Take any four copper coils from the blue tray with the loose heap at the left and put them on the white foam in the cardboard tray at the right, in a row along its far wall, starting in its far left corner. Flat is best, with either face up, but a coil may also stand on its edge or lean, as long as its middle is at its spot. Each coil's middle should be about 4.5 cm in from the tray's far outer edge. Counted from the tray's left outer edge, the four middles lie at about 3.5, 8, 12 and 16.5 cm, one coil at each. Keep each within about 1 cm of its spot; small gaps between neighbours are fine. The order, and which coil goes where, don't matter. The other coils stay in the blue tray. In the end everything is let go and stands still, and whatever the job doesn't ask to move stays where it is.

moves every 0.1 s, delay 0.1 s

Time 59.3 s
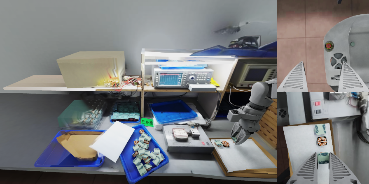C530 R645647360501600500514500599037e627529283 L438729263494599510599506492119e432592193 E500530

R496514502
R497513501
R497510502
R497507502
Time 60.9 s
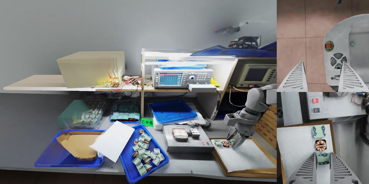C530 R644653361500600501514499599045e626532285 L438729263494599510599506492119e432592193 E500530

hold
hold
R500496500
R501492500
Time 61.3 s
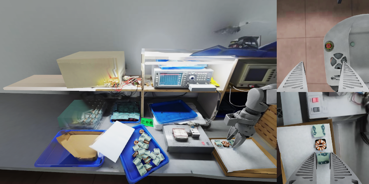C530 R643653361500600501514499599045e626532285 L438729263494599510599506492119e432592193 E500530

R501488500
R502486499
R502485500
R502484500
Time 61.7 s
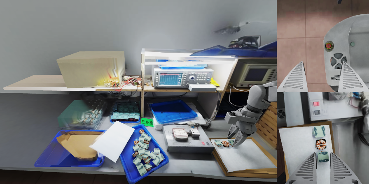C530 R643648361500600501514499599045e627530284 L438729263494599510599506492119e432592193 E500530

R502484500
R502489501
R502495501
R503499499
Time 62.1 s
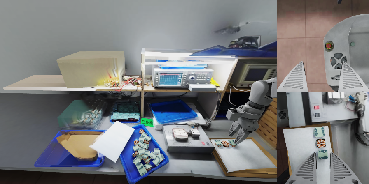C530 R643644362500600501514499599045e627528283 L438729263494599510599506492119e432592193 E500530

R503499499
R502499499
hold
hold
R493498507501500500500e499499503
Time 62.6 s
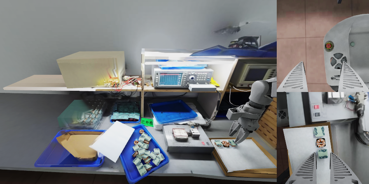C530 R643644361500600501514499599045e627527284 L438729263494599510599506492119e432592193 E500530

R472494526504502502500e494495511
R443487548507504503500e488490522
R417483558507506504500e481486531
R401483550505506505500e475485536
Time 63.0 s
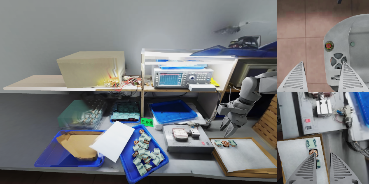C530 R624639377497600508520493598045e623524290 L438729263494599510599506492119e432592193 E500530

R396488532502505503500e471485536
R401494512499505501500e469486533
R414499495496504500500e469488529
R435501485495502499500e474491522
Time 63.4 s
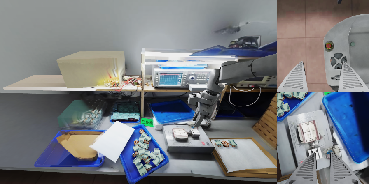C530 R586635384494599509529493596045e613519302 L438729263494599510599506492119e432592193 E500530

R460502487497501499500e483495513
R482502493e493498506
R494501498
R497500500
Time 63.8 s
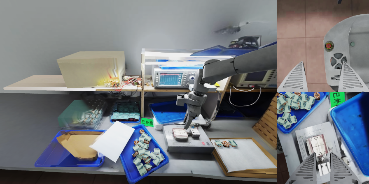C530 R576636381496600506529496596045e608517306 L438729263494599510599506492119e432592193 E500530

R497500500
R497500500
R498500500
hold
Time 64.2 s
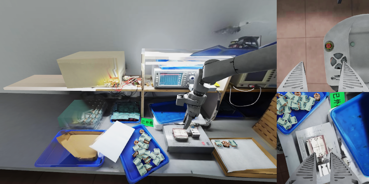C530 R576636381495600506529496595045e607517306 L438729263494599510599506492119e432592193 E500530

hold
R498500504e495501504
R491501515501501498500e485503512
R479503528503503496500e471508521
R463506535504504496500e458514527
